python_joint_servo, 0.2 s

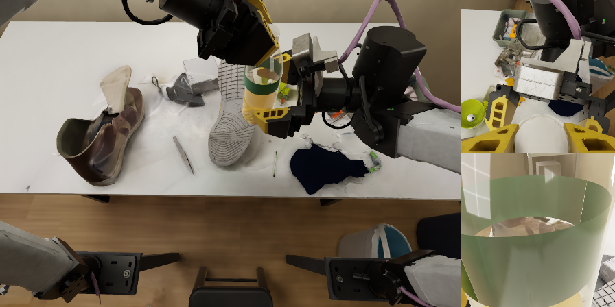R joints 19 90 46 28 -63 -12, 312 -46 220, 12 99 -12, 99 -12 -2, 94. L joints -37 104 116 -58 36 30, 308 -40 336, 10 -81 -58, -99 -14 1, 28. Camera 57 2 542, 39 1 -92, 2 -100 -1
right.servo_j([0.330, 1.567, 0.808, 0.493, -1.104, -0.214])
right.gripper.move(0.094)
left.servo_j([-0.641, 1.818, 2.028, -1.015, 0.624, 0.529])
left.gripper.move(0.028)

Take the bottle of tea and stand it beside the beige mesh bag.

right.servo_j([0.337, 1.565, 0.807, 0.503, -1.098, -0.204])
left.gripper.move(0.018)
